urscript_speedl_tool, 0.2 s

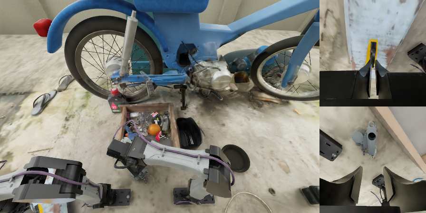R -69 667 196, -13 96 25, 67 -10 74, 46. L -483 679 28, -6 100 8, 77 -1 64, 7. Camera 820, 2 76 65, 100 -3 0

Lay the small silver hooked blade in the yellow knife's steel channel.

speedl(in_tool([0.000, 0.000, 0.000, 0.00, 0.00, 0.00]), a=5) # right
rq_move(120) # right
speedl(in_tool([0.000, -0.001, 0.023, 0.00, -0.01, 0.00]), a=5) # left
rq_move(255) # left
